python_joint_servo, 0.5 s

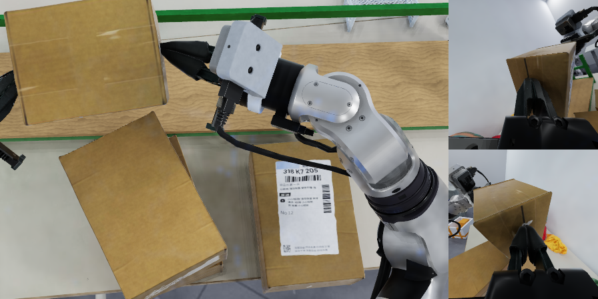R joints -93 -44 23 7 59 45 33, 347 48 378, 33 94 -7, 92 -31 23, 0. L joints -32 74 17 -2 -56 -2 -41, 317 192 377, 63 -70 34, -49 -69 -53, 0. Camera 79 -10 912, 30 0 -95, 2 -100 0
right.servo_j([-1.627, -0.759, 0.393, 0.125, 1.023, 0.777, 0.578])
right.gripper.move(0.000)
left.servo_j([-0.560, 1.291, 0.295, -0.041, -0.973, -0.029, -0.723])
left.gripper.move(0.000)

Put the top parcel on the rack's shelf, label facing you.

right.servo_j([-1.863, -0.360, 0.617, 0.839, 0.735, 0.468, 0.744])
left.servo_j([-1.163, 1.168, -0.187, 0.686, -0.618, -0.170, -0.976])
